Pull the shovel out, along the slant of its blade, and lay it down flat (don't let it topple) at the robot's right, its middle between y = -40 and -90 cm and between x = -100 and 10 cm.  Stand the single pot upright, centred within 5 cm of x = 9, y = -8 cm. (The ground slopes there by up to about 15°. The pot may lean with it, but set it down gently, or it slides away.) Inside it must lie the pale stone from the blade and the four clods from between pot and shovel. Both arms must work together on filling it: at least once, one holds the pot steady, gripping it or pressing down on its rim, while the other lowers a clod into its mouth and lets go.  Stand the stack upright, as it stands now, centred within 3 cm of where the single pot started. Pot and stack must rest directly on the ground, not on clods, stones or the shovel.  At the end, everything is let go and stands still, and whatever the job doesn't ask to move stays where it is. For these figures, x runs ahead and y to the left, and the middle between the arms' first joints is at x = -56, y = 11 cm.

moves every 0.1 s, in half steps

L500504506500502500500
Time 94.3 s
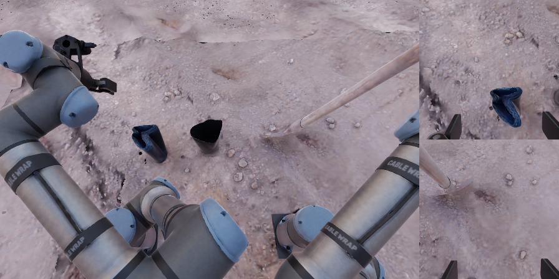C559 R633638323499589546600500502088 L410637374499588548600501501087

L503518526502510498500
L508540554504520498500
L518568587506532496500
L533600618508544494500
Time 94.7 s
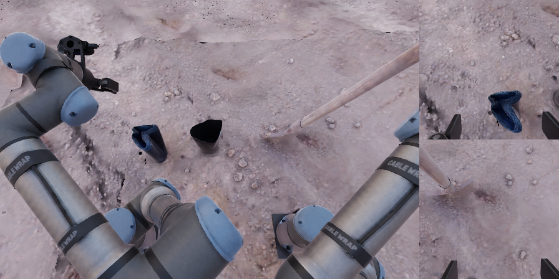C559 R633638323499589546600500502088 L410641380503587549600500494087

L554630639512556493500
L583660652514566491500
L615686651517574489500
L599648613514560491500
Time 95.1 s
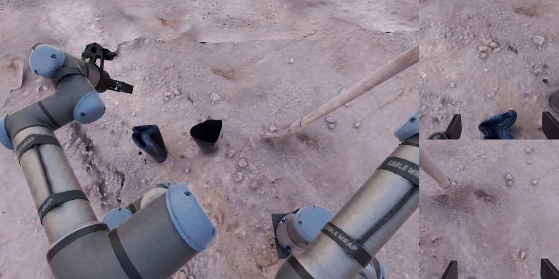C559 R633638323499589546600500502088 L418659398519584551595497468087

L626662600515562489500
L653674581517566489500
L683692566519572487500
L652654543517558489500
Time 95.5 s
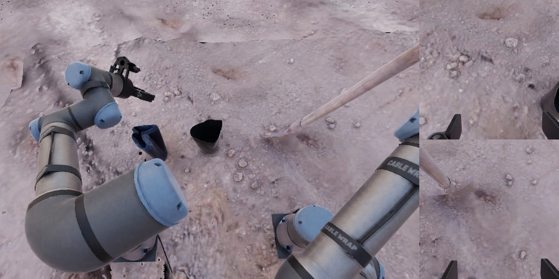C559 R633638323499589546600500502088 L435679409537579549583496444087

L669658522517558489500
L678654498517558487500
L691656477519560487500
L692648459519560485500
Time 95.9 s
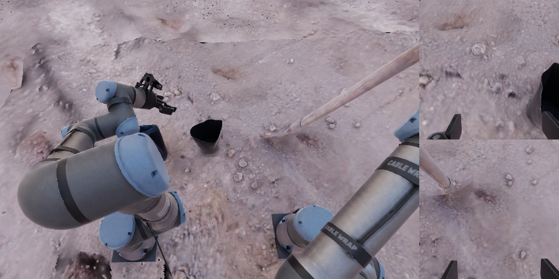C559 R633638323499589546600500502088 L456698410552574543566497425087

L677630446517554487500
L649606443515544489500
L610576451510532490500
L572548465506520494500
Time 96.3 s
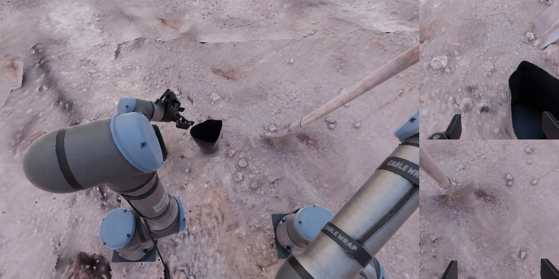C559 R633638323499589546600500502088 L475712404563568536550499414087

L541526478504512496500
L523514489502506498500
L510506494
L506504496
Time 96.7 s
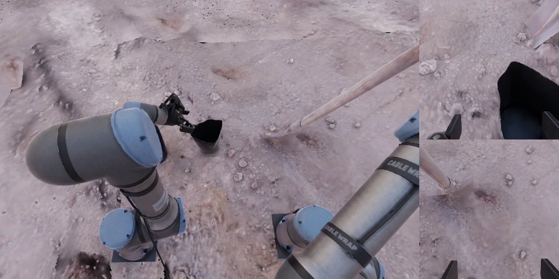C559 R633638323499589546600500502088 L478714403565567535547500412087

L504502498
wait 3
R500500504
R499498516506500498500
R500496534514502499500
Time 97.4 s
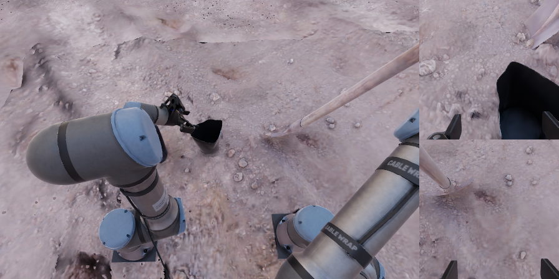C559 R633638324499589546600500502088 L479714402566567535547500412087

R498492554522502497500
R493488574532502497500
R486482591540500496500
R477476601548500498500
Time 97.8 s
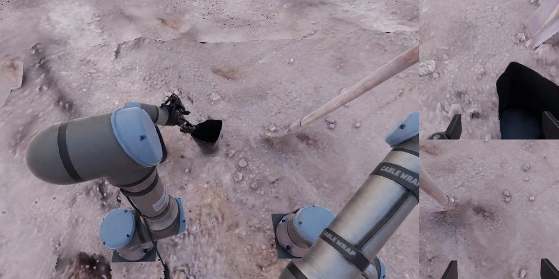C559 R633637332501582557600499501088 L479714402566567535547500412087

R465470609554496498500
R449464606558494503500
R435458601562490505500
R420456591562486507500
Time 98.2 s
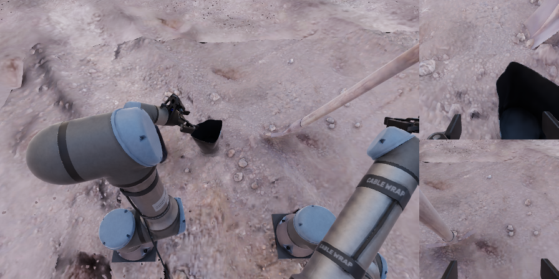C559 R628633345499567575600498502088 L479714402566567535547500412087

R409454576562484509500
R399456558560480511500
R394458541558478511500
R395462525552476512500
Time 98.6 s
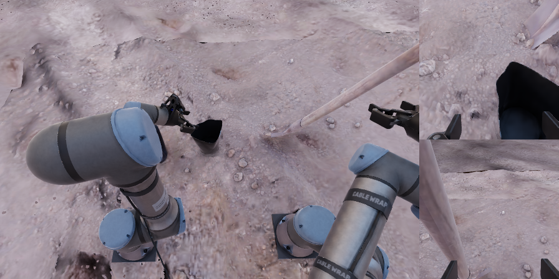C559 R616627353491546589600501510088 L479714402566567535547500412087

R399468512546476512500
R408474500540478510500
R424480495532480507500
R442488493522486505500
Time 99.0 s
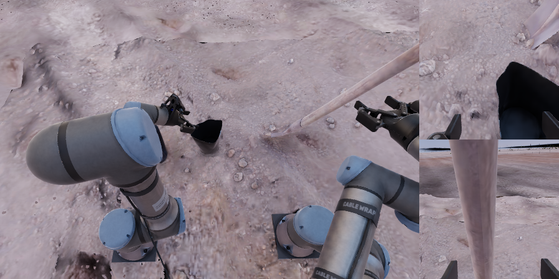C559 R605624354481529594598503519088 L479714402566567535547500412087

R462492494514490505500
R478496495508494502500
R488498497
R494500498
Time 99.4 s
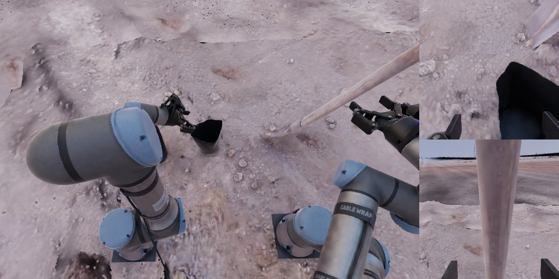C559 R602623353478525594597503522088 L479714402566567535547500412087

hold
hold
hold
hold
R498504510500500500468 L504510502500500500460
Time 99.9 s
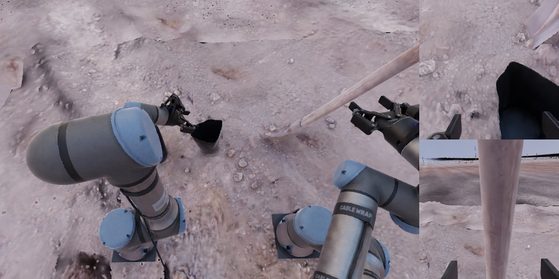C559 R602623353477524594597503523088 L479714402566567535547500412087

R495506518500500500468 L508520504500500500460
R495506518500500500468 L508520504500500500460
R495506522 L510526504
R495506524500500500476 L512528505500500500460
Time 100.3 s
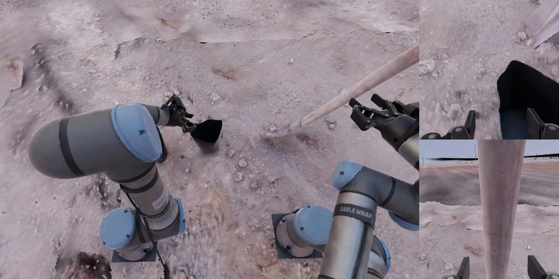C559 R601624355477524594597503523060 L479716403566567535547500412053

R495506524500500500491 L512528505500500500468
R495508524 L512528505500500500481
R495508524 L512526505500500500480
R495508522 L510524502500500500489
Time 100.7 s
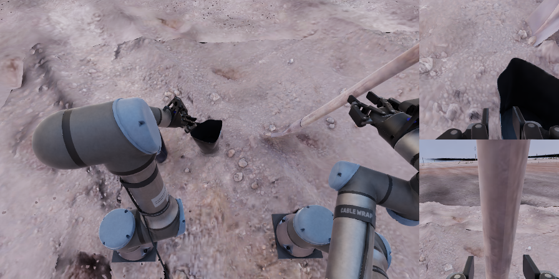C559 R600624358477524594597503523056 L481720404566567535547500412029

R495508520 L510522502
R495506518 L510522502
R497506518 L508520502
R497506516 L508518502
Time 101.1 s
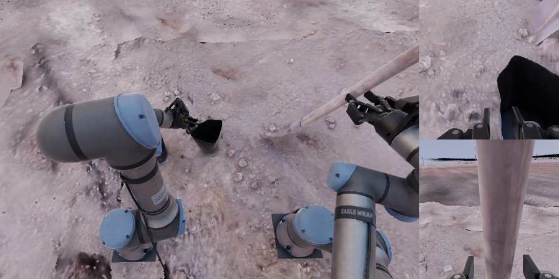C559 R600625360477524594597503523056 L482722404566567535547500412027

R497506516 L508516502
R497506514 L508516502
R497504514 L506514502
R497504512 L506512502
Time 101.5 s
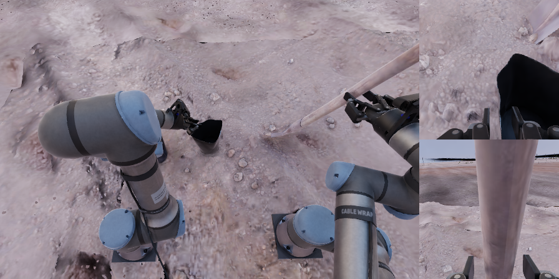C559 R599626362477524594597503523056 L483724404566567535547500412027

R498504510 L504510502
R498504510 L504508502
R500504508 L504508502
R500504508 L504508502
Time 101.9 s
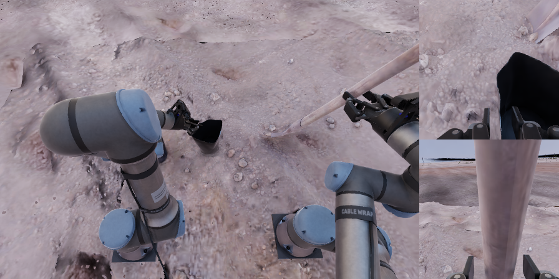C559 R599626362477524594597503523056 L483725404566567535547500412027

R500504508 L504508502
R500504508 L504508502
R498504508 L504508502
R498504508 L504508502
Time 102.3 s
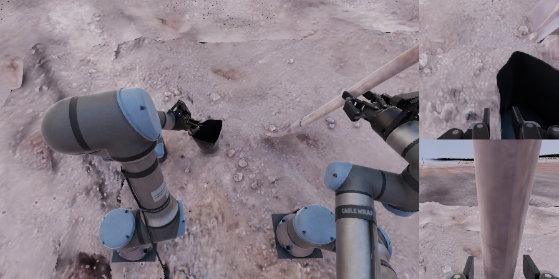C559 R599626363477524594597503523056 L483726404566567535547500412027

R498504508 L504508504
R498502508 L504508504
R500502508 L504508504
R500502508 L504506502
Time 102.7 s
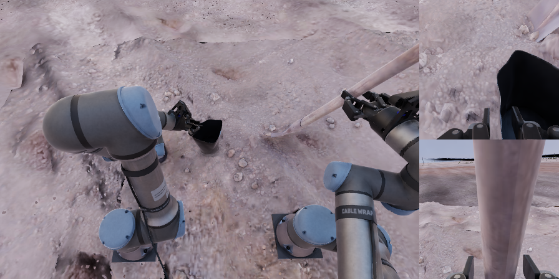C559 R599626364477524594597503523056 L484727405566567535547500412027

R500502506 L502504502
R500502504
R500502504
hold
hold
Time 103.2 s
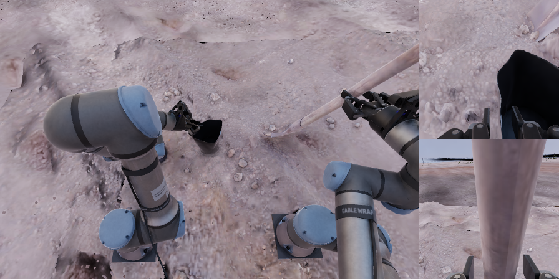C559 R599626364477524594597503523056 L484727405566567535547500412027

R500502502500500500460 L500500500500500500472
R500502502500500500460 L502500500500500500472
R500502502500500500460 L500500500500500500472
hold
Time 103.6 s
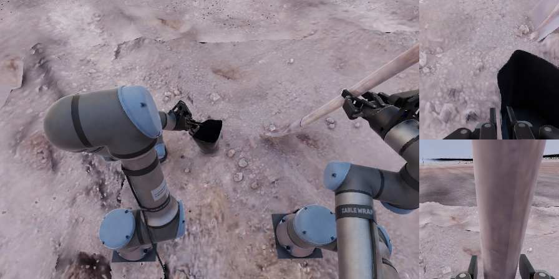C559 R599627365477524594597503523041 L484727405566567535547500412010

R500500502500500500460 L500500500500500500485
R500500500500500500466 L500500500500500500495
R500500500500500500466 L500500500500500500495
R500500500500500500466 L500500500500500500495
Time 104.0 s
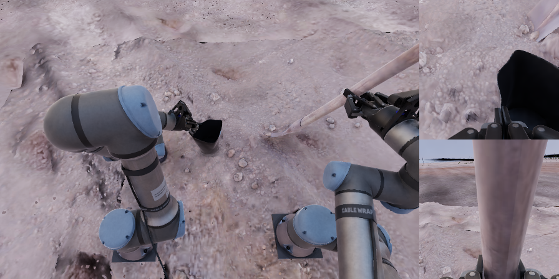C559 R599627365477524594597503523034 L484727405566567535547500412004

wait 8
R496496508498500498490 L500488500
R491492518496500498490 L500476500
R491492518 L500476500
R489486520 L502468502
R489482522494500498490 L504464504
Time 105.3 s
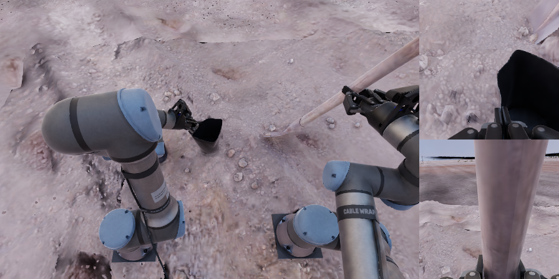C559 R598626367478525594597502522034 L484725405566567535547500412004

R487478521494500498490 L506458504500502500495
R489480518 L506464504
R494474506 L510466508500504502495
R500468494 L515466513
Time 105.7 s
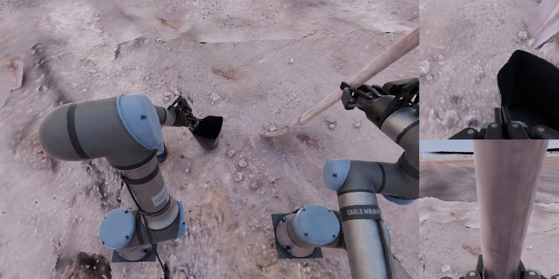C559 R597624369478528593597502522034 L485720406566567534546500411004

R505460484 L521466517500506502495
R507454478 L523466521500506502495
R505460480 L519472517
R507460478 L523478519500506502495
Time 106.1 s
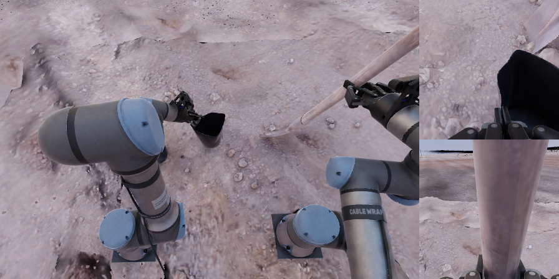C559 R597621368478529593597502522034 L487717408566568533544500410004

R507458476 L527484521500506502495
R507456474 L531488525500508502495
R507454472 L533492527498508502495
R509452472 L535494530498508504495
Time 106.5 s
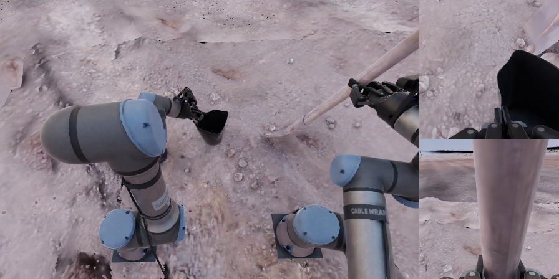C559 R598617365478529593597502522034 L491715411566568531542500409004

R507458476 L529494525498506502495
R507458476 L529496525498506502495
R507460476 L531498525500508502495
R507458474 L533500527500508502495
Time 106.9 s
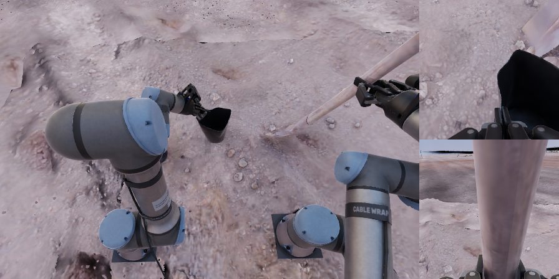C559 R599613363478529593597502522034 L494714414566569528539500408004

R507456472 L535500530500508504495
R509454472 L537500530500508504495
R507460476 L531500525498508504495
R507460476 L531500525498508502495
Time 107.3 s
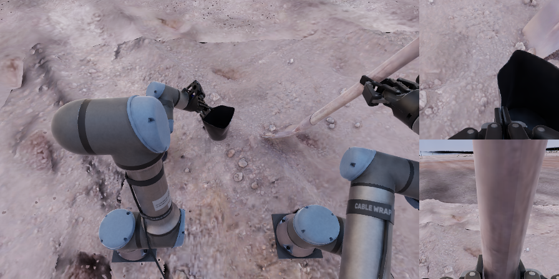C559 R601609360478529593597502522034 L499714418566570526536501407004

R507460476 L531500525498508502495
R507458474 L533502527498508502495
R507456472 L535502530500508504495
R507456472 L537502530500508504495
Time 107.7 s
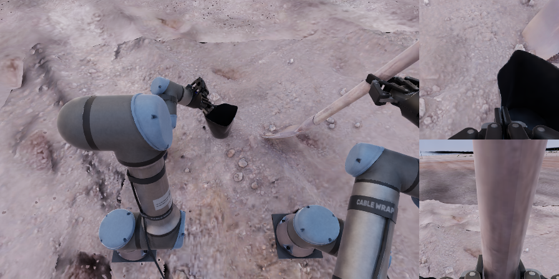C559 R602606357478529593597502522034 L502714421566571524533501406004

R505462476 L531502523500508502495
R505462476 L531500523500508502495
R505460476 L531500525498508502495
R507458474 L533500527498508502495
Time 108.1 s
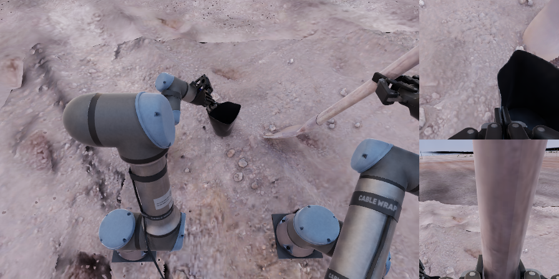C559 R603602355478528593597502522034 L506714424567572521530501405004

R507456472 L537502530498508504495
R507456472 L537502530498508504495
R505462476 L531502523500508504495
R505462476 L531502523500508502495
